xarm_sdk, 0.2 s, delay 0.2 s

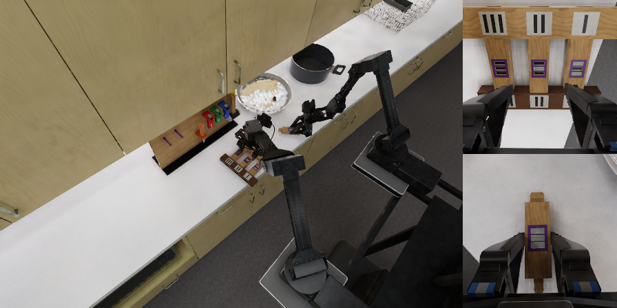R 397 -282 32, 56 42 -72, 59 -81 -1, 30. L 454 -2 75, 0 1 -100, -100 3 0, 63. Camera 85 525 1132, 35 -39 -86, -75 -67 0
right.set_servo_cartesian([396.6, -282.4, 32.3, -179.5, -44.2, 35.9])
right.set_gripper_position(391)
left.set_servo_cartesian([453.9, -2.3, 75.1, 179.8, 0.5, -91.8])
left.set_gripper_position(827)

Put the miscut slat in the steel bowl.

right.set_servo_cartesian([420.9, -306.4, 107.4, -185.3, -44.3, 30.1])
right.set_gripper_position(205)
left.set_servo_cartesian([453.9, -2.4, 75.2, 179.9, 0.5, -91.9])
left.set_gripper_position(835)
